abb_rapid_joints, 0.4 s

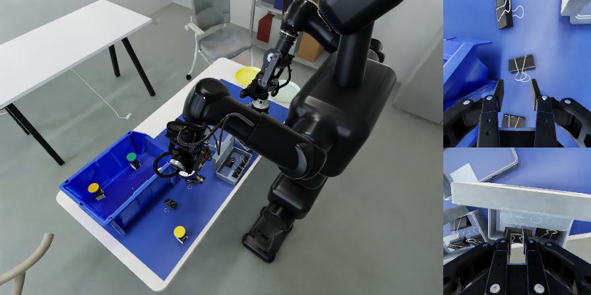R joints 112 0 -47 100 26 -1 -21, 269 -68 96, 3 10 -99, -21 -97 -11, 20. L joints -106 17 88 -91 89 23 -4, 352 282 91, 25 -20 -95, -97 -13 -22, 38. Camera -49 608 957, 35 -48 -80, -81 -59 0
T_ROB_R: MoveAbsJ [112.0,0.3,-47.0,99.7,25.9,-1.1,-21.2], vmax, fine, tool0;
T_ROB_R: g_MoveTo 19.7;
T_ROB_L: MoveAbsJ [-105.5,16.8,87.6,-91.1,89.3,22.6,-4.4], vmax, fine, tool0;
T_ROB_L: g_MoveTo 37.9;

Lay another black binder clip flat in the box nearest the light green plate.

T_ROB_R: MoveAbsJ [110.4,1.1,-47.6,98.5,25.3,-1.6,-20.4], vmax, fine, tool0;
T_ROB_R: g_MoveTo 7.4;
T_ROB_L: MoveAbsJ [-102.7,16.1,86.7,-89.1,89.0,22.4,-3.7], vmax, fine, tool0;
T_ROB_L: g_MoveTo 38.4;
